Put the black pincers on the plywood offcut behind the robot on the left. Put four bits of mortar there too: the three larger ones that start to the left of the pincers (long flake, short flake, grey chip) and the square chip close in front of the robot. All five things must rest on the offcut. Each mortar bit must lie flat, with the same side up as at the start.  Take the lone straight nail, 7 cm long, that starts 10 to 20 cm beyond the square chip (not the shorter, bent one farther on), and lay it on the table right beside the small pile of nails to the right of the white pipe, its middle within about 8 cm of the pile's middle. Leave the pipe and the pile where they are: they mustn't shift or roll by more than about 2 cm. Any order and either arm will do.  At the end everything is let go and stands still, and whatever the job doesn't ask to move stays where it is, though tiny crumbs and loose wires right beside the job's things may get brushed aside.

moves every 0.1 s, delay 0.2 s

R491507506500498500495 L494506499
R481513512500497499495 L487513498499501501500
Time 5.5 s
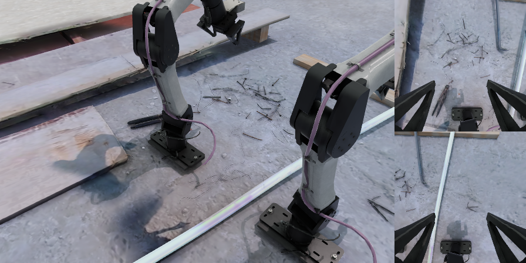C540 R621606397531588535571503430090 L526607491530589534573501432090

R473520518500492499492 L481518495499503502495
R472518520501489498494 L479517495499504501495
R475516522501485497491 L480516494499507501495
R476517524501481498494 L481517494498509502500
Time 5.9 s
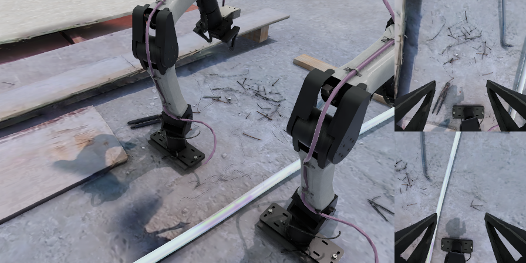C540 R612613402524590536578504438080 L521614490527591531574501433086

R476518525500479498492 L482518494497510503500
R475519525499477498494 L482518493497510503500
R474519527499475498491 L481518492497510503494
R473519527499474498494 L480519490497511503494
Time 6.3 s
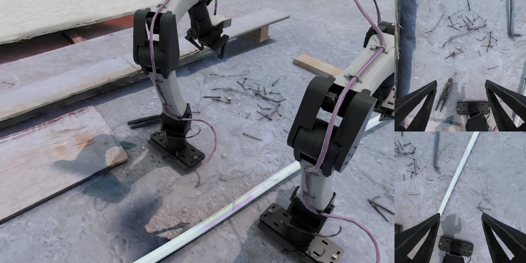C540 R603620408516591537589502455070 L513620489525593526571501429084

R473521528498474498491 L480519490496511504495
R473523529498474499494 L481519490496511504500
R474524529497474499491 L481519490496511504500
R474523529497474499494 L480521489495510504500
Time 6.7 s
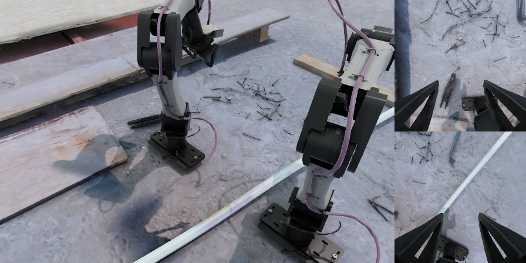C540 R594627416507593536598500481059 L506627488522595521566502425077

R473522530497474498491 L480521489495510504494
R472523529497474498494 L480521490496510504494
R472524529496474498492 L479521491496510504494
R473524528496474498494 L479521492496510505500
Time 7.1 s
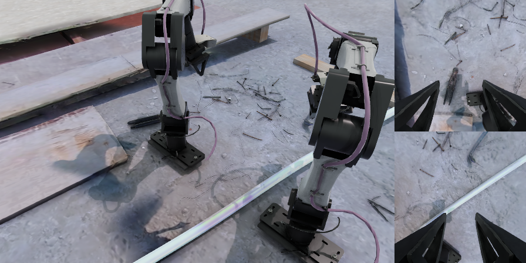C540 R585634424499595531600499507048 L499634486518597515561501421072

R473524528496474497491 L478521493496510506500
R473521529497474496494 L477522493496510506500
R474518530498475495492 L476523493496510506495
R475516532498475495494 L476523493496510507495
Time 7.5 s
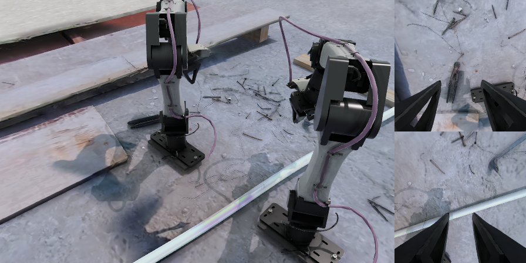C540 R575644431492597522594500534037 L492641484515598510555500417069

R475517531498475495491 L477523493496510507500
R475519530497475494494 L477523493496510507500
R474521527497475494495 L477524493496509507500
R474521527497474493500 L477524493496509507500
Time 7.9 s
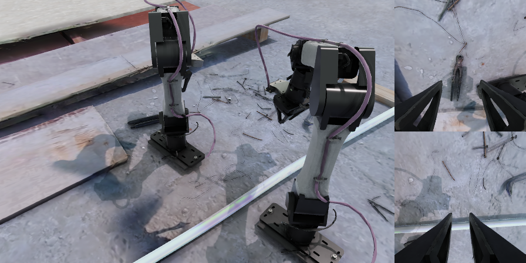C540 R567649439491598516584499554028 L485648483510599507550501413065

R475522526497474493500 L478525493496509507500
R476523526497474493500 L478525494496509507500
R477525524497477493500 L480526494497508506500
R478526522497480494500 L481525495497506505500
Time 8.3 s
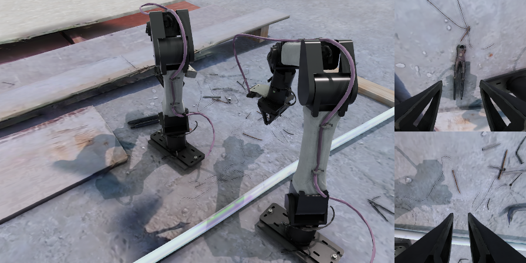C540 R558657448494599510567497574025 L478656481504600504544502410065

R485519515498486496500 L486517496498505503500
R489518512498490497500 L490515497498504502500
R491517510499494498500 L493515497499503501500
R491518510499495498500 L495517495498502501500
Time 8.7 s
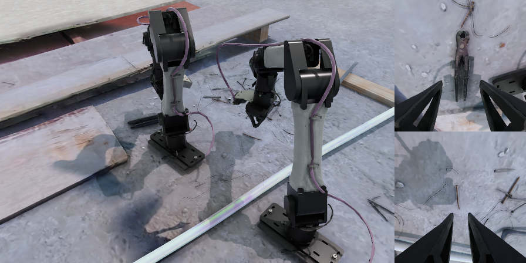C540 R551665454497600505551497586025 L473663481499600503539503408065

R490518508499496499500 L496515495
R494516505498497499500 L497511496
R497513504 L498508496
R498512502 L499507495
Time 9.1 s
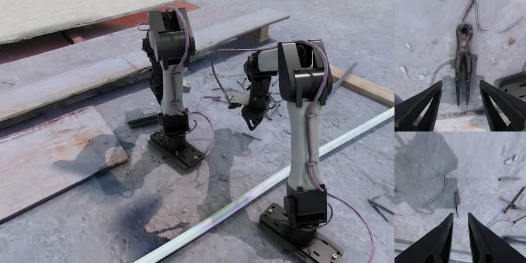C540 R549670456498600505549497587025 L472668481498600503538503408065

R499512501 L500507494497500499500
R499513500498498500500 L500508493497500499500
R499516497497498499500 L500508493496500499500
R499516496496498499500 L501506493497501499500
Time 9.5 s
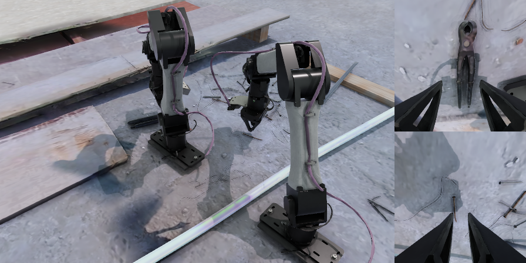C540 R549672458498600506548496587025 L471670481498600504538504408065

R499513495496499499500 L501504494497501499500
R499510494496499500500 L501503493497500499500
R499507495497499500500 L501502493497500499500
R499507495497499500500 L501502492496500499500
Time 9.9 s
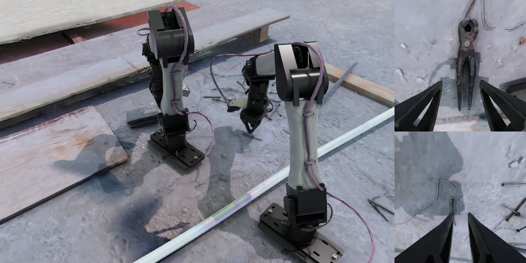C540 R549674458499600505548497588025 L471671482498600504538504408065

R499507495497499500500 L501501492496500499500
R499506495 L501501492496500499500
R499505496 L501501493497500499500
R499502497 L501500494
